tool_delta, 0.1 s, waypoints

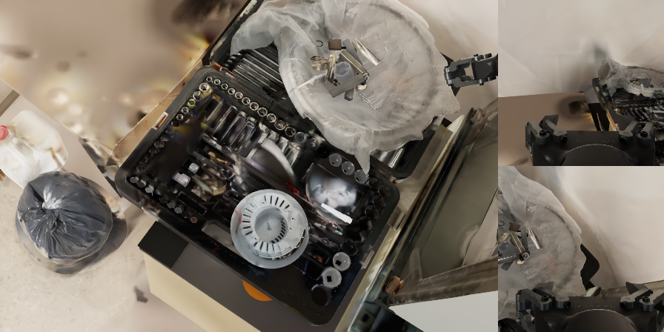R 456 639 417, 24 84 49, 92 -36 17, 103. L -279 647 287, 61 33 72, 76 1 -65, 85. Camera 870, 14 93 34, 99 -15 0

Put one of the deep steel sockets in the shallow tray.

R500501500500500500500 L501511510498498501498
